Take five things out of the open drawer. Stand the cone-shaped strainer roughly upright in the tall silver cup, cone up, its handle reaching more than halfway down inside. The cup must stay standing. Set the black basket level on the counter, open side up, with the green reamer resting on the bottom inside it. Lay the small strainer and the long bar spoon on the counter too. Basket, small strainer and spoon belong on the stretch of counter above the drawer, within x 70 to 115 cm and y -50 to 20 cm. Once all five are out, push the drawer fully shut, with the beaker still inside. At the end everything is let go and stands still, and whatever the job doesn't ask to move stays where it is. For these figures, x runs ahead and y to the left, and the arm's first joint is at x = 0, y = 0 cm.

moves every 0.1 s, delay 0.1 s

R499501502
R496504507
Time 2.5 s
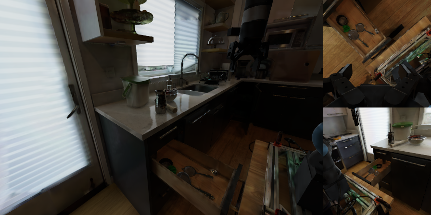C521 R577512370500600498600500508085

R492509515501499500500
R488515522502498500500
R484520529502497500500
R480527534502497500500
R476534539502497500500
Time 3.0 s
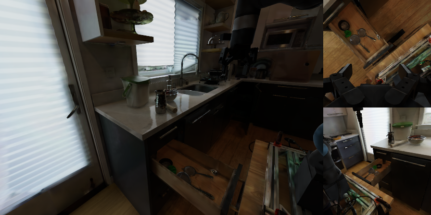C521 R572517380500600501599500510085

R474540541503496501500
R472547542503495501500
R471554542503495501500
R469560541503495500500
R469566537504495500500
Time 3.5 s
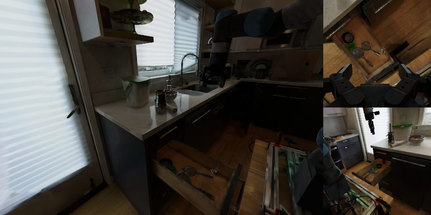C521 R560536400498600506599501517085

R469571533504495500500
R470576528504495501500
R472578523504494501500
R475580517504494500500
R478581511504494500500
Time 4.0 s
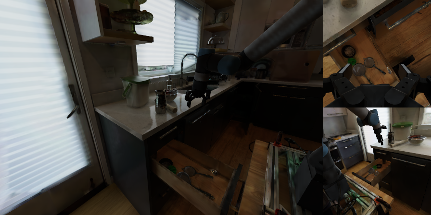C521 R546567415495599514597501525085

R481582504503495500500
R484580498504495501500
R487577493504495501500
R491573488504495500500
R495569484503495500500
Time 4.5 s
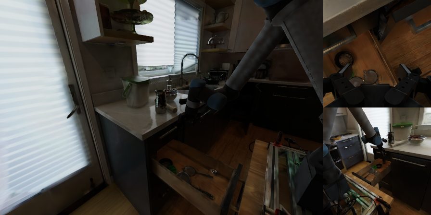C521 R537602418492597521595500533085

R498564481503496500500
R501558480502496501500
R502551479502496500500
R504544479502496500500
R504537480502497500500
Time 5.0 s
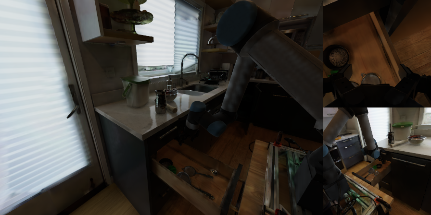C521 R536628411490596526592500539085

R505530483
R505522486500499500500
R504513490
R503507493
R502503496
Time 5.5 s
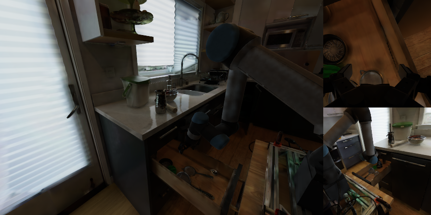C521 R537638406488595528591500541085

R502502496
R502502497
R502502497
R502501498
R501500498
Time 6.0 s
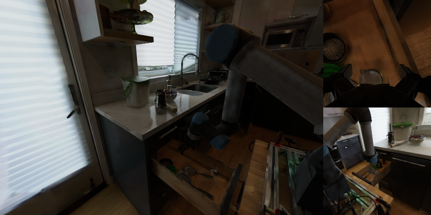C521 R537639406488596527591499541085

hold
hold
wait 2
R482509504502496503500
R444528509506488510500
R412545509509481516500
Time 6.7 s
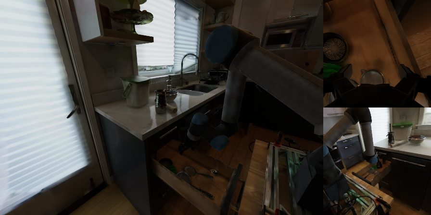C521 R533641406486595528590501543085

R419542502508482515500
R457523498504490508500
R488507499501497502500
hold
hold
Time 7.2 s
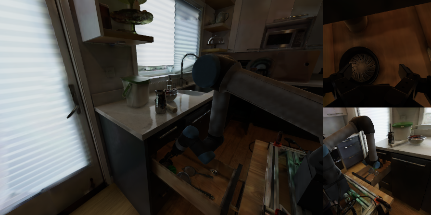C521 R510653408467589531580509559085

hold
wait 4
R500501500500500500460
R500502500500500500460
R499506501500500500460
R498509502500500500467
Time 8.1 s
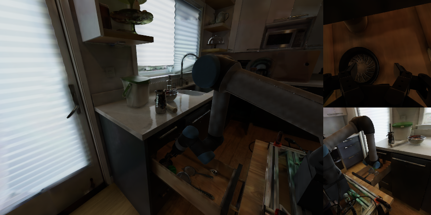C521 R510653408467589531580509559060

R498512501500500500481
R499513500500500500493
R500512499
R500509500
R500506500
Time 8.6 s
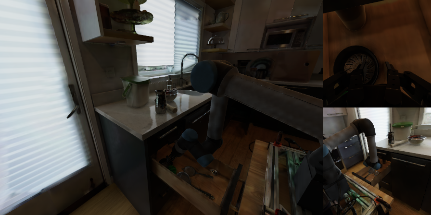C521 R510658408467589531580509559034

R500503500500500500466
R500501500500500500466
R500500500500500500469
R500500500500500500484
R500500500500500500493
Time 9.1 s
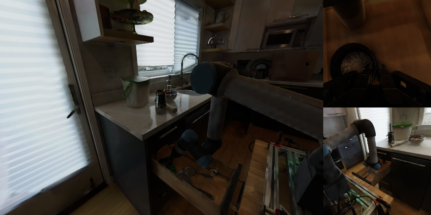C521 R510659408467589531580509559007

R500500500500500500493
R500500500500500500493
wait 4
R500494500
R500488499
R500486500
R503487503
R506488506
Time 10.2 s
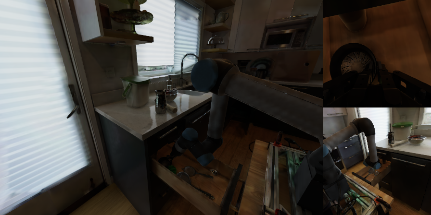C521 R510656408467589531580509559007

R508488508
R505492505
R502495503
R500498500
R500498500
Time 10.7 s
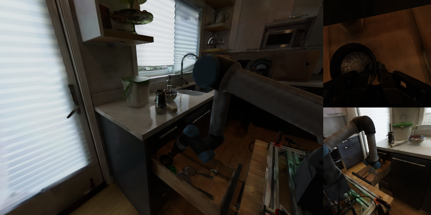C521 R512653410467589531580509559007

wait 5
R511494501499502499493
R539480503497507496493
R574463500493513493493
R596452492491517491493
R593453483490517492493
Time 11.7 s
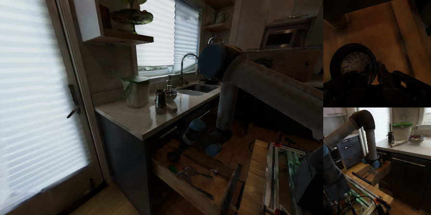C521 R533642409477593528588507548007

R566467484493512494493
R531485491496506497493
R508497498
hold
hold
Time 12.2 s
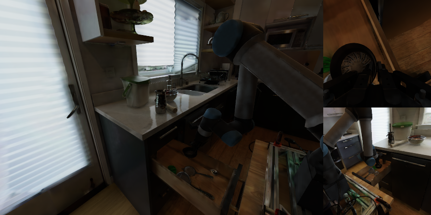C521 R550634405485596524593505538007

hold
R500494505501501501493
R500477517502503501493
R501452533503506502493
R504429544504508502493
R509413549505510503493
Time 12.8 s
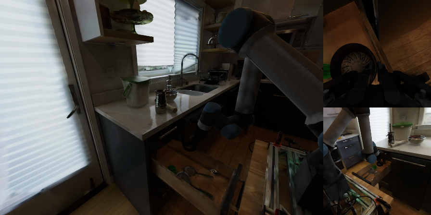C521 R550623412485595527594505533007

R514404546506511504493
R518403540506511504493
R520412529505509503493
R519429519504507502493
R513454511503505502493
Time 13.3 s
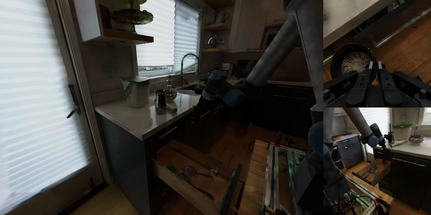C521 R558582429485592537598508519007

R506479506501503501493
R501495502
hold
hold
hold
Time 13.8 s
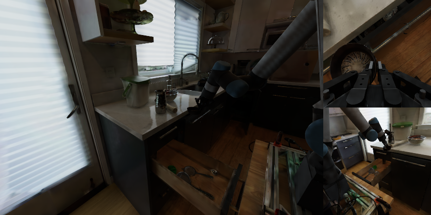C521 R560574431486591539598509516007

R497499507
R491499525501500500493
R482500550
R474503572502500500493
R470506584502500501493
R469509587502500501493
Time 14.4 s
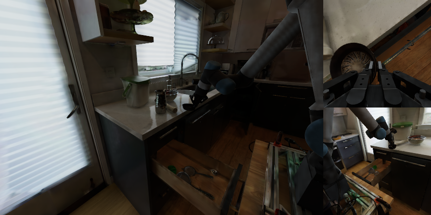C521 R554574450486590540598509516007

R470510584502500500493
R473512573
R479511558502500500493
R487509536
R494506515
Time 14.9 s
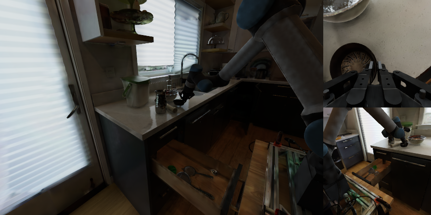C521 R543577484485589544598509516007

R498504503
R500503500
R500503500
R500503499
R500503499
R500503500
R500502500
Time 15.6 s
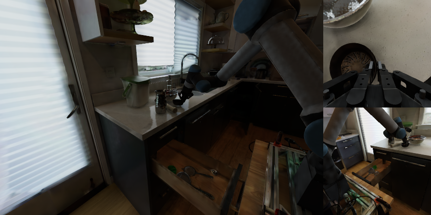C521 R542578486485589544598509516007

hold
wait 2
R500504500
R500508500
R500508500
R500506499
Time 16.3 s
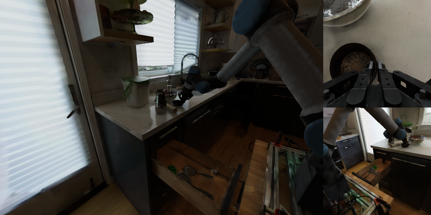C521 R542580486485589544598509516007

R500505499
R500504499500500500527
R500503499499500500527
R500502499499500500527
R500502499499500500515
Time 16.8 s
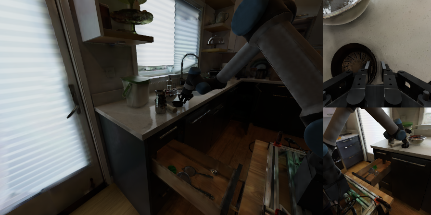C521 R542581486485589544598509516025

hold
hold
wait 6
R500494500
R500488500
R500482500
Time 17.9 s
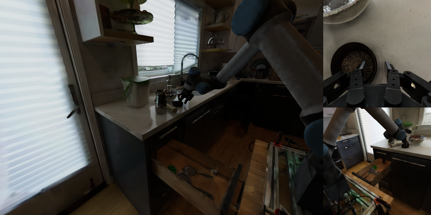C521 R542581486485589543598509516034

R500482501
R500483502501500500540
R499484502501500500540
R499487502501500500540
R499491502501500500537
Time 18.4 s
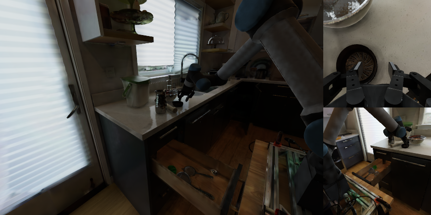C521 R542576485485589542598509516054

R499494502502499500525
R499494502502499500513
R499494502
R499494502
R499496501
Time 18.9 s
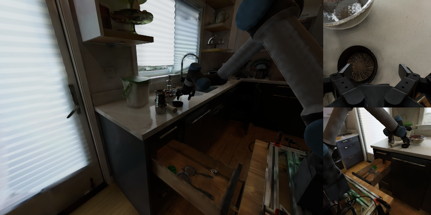C521 R542575486485589543598508516085

R499497501
hold
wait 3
R500500495500499500500
R500502480500494498500
R500505459500487494500
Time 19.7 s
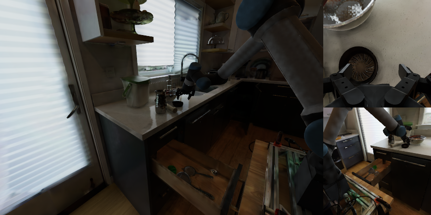C521 R542574485485589544598508518085

R501507437500479491500
R504509419500474489500
R508510406501471488500
R512511397501469487500
R517511394501468487500
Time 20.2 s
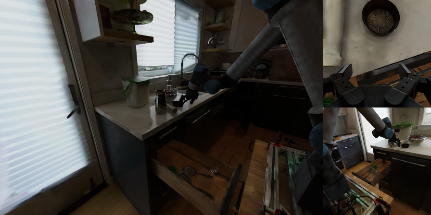C521 R544578448484591538583492555085

R521511396501468488500
R523511404501471489500
R522509417501475491500
R518507435500480493500
R512505458500487496500
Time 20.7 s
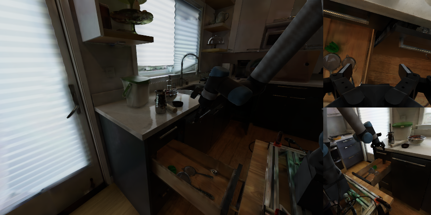C521 R552582407484593532550480584085

R506503481500494498500
R502502495
hold
R500502499
R500502498
R501502498
R501501499
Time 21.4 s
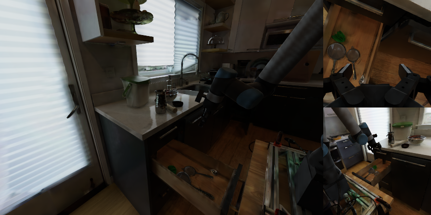C521 R553582402484594531545479587085

hold
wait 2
R496504501499499500500
R484515502497493500500
R468532502495486499500
R453550500493478499500
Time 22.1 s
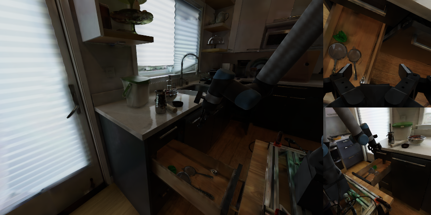C521 R550585402483594528540481589085

R444566496492473499500
R439579490491470500500
R439588482490469501500
R444592473490469502500
R453590467491471503500
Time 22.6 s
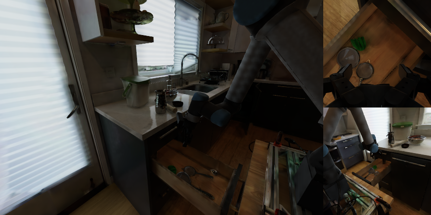C521 R525618399475597506499494600085

R463581465493475503500
R473565470494481503500
R484542480496488502500
R493519491498495501500
R498505497
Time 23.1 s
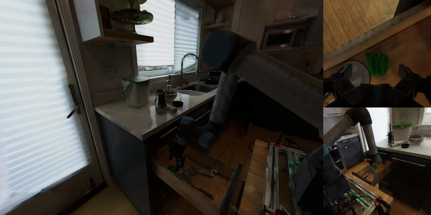C521 R511648386472595488468503595085

hold
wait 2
R499501499495503503500
R497502498485510509500
R495500499475517515500
R495498501477517514500
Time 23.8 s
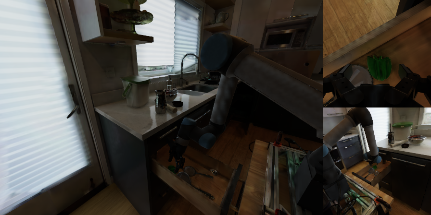C521 R510649385464591480474511596085

R497498502487510508500
R499500502497503502500
hold
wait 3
R500505501
R500510501500502500500
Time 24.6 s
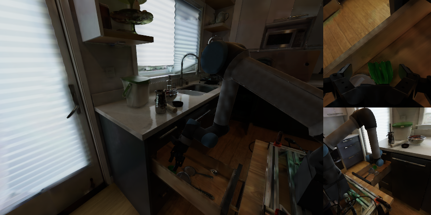C521 R509649386453583471483524596085

R500514501
R500513501500503500500
R500511501
R500510501
R500509502500501500500
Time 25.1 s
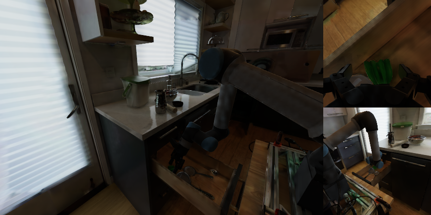C521 R509654386452583472486524596085

R500508502
R500507501500502500500
R500506501
R500505501
R500504501
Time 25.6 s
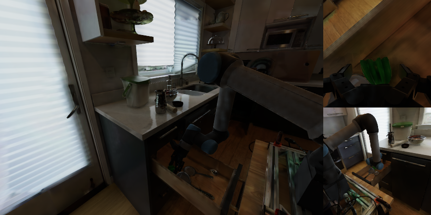C521 R509657386451583473488524596085

R500504500
R500503500500501500460
R500502500500501500460
R500500500500500500460
R500500500500500500463
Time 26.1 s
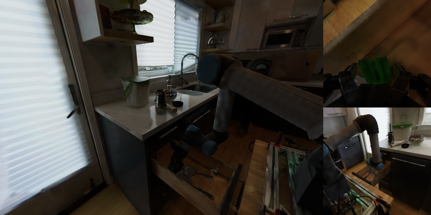C521 R509658386451583474488524596060

R500500500500500500477
R500500501500500500480
R500500500500500500480
R500500500500500500480
hold
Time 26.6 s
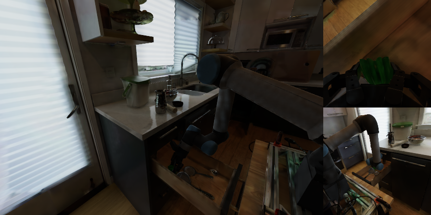C521 R509658386451583473488524596050

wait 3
R501494500
R501488500
R500486500
R499491500
R500496500
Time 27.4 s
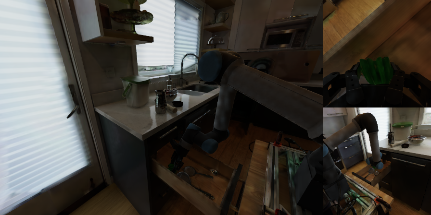C521 R509655386451583473488524596050

R500499500
hold
R499498501
hold
hold
hold
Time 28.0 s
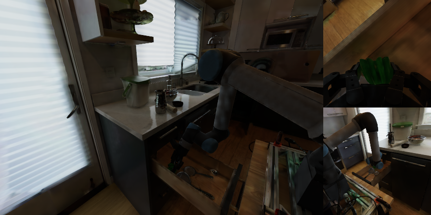C521 R509655386451583473488524596050

hold
R506491505500501500490
R521468516501505500490
R541441527502510501490
R554426530502513501490
R555430524502512501490
R540451514502508500490
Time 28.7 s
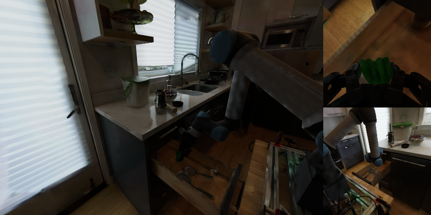C521 R524635394448583481500522598050

R520477505501504500490
R505495501
hold
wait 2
R500495508
R500478526501502500490
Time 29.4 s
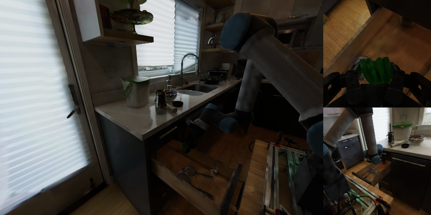C521 R531625397447583485505521598050

R500453550503505500490
R503428568505507499490
R508410574505508499490
R513400571505509499490
R516400559505508499490
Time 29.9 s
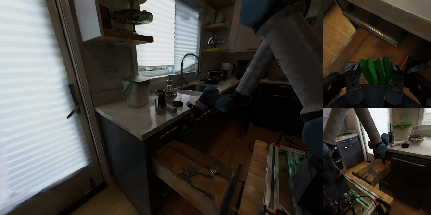C521 R534599420447585493513517598050

R516414543504507499490
R512441526503504499490
R506472512
R501492504
R500498501
